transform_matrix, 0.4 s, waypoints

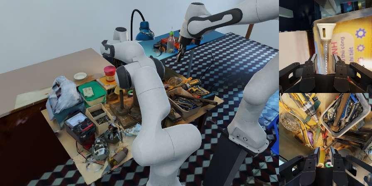R 460 -200 318, 12 12 -99, -71 70 0, 23. L 807 47 160, 26 0 -96, -96 4 -26, 32. Camera -318 644 931, 64 -45 -62, -57 -82 0
right matrix: -0.693 -0.710 0.121 0.460 -0.700 0.704 0.122 -0.200 -0.172 0.000 -0.985 0.318; gripper: 0.023
left matrix: -0.037 -0.964 0.264 0.807 -0.999 0.037 -0.003 0.047 -0.007 -0.264 -0.965 0.160; gripper: 0.032

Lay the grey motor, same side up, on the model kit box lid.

right matrix: -0.692 -0.712 0.119 0.460 -0.701 0.703 0.121 -0.200 -0.170 0.000 -0.985 0.318
left matrix: -0.020 -0.967 0.255 0.774 -1.000 0.021 0.001 0.052 -0.006 -0.255 -0.967 0.239
